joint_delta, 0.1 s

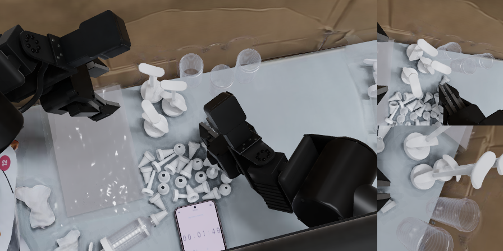R joints 6 -23 39 -109 -31 43 -25, 349 -38 36, 61 28 -74, 42 -91 0, 9. L joints -53 50 -70 -116 22 56 -46, 409 119 193, 4 -42 -91, -100 -9 0, 53. Camera 160 45 921, 22 -5 -97, -22 -98 0

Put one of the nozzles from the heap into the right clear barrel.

R500500499500497502501491 L500500500500500500500501
